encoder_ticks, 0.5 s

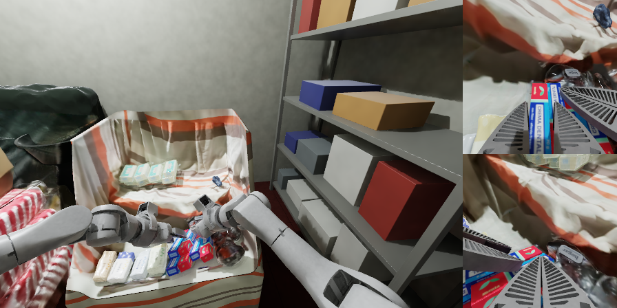R joints -22 -2 -42 -87 7 -60 18, 580 186 -59, 42 56 -71, 80 -60 0, 0. L joints 34 73 37 -111 -116 28 30, 541 239 -64, 52 -29 -80, 8 -92 39, 49. Base. Camera 38 27 566, 89 0 -46, 0 -100 0
1796,2023,1572,1060,2127,1361,2255,0,2437,2882,2469,787,725,2370,2395,49,0,0,2048

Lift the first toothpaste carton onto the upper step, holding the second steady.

1796,2023,1573,1061,2128,1360,2255,0,2435,2879,2470,790,725,2376,2401,32,0,0,2048
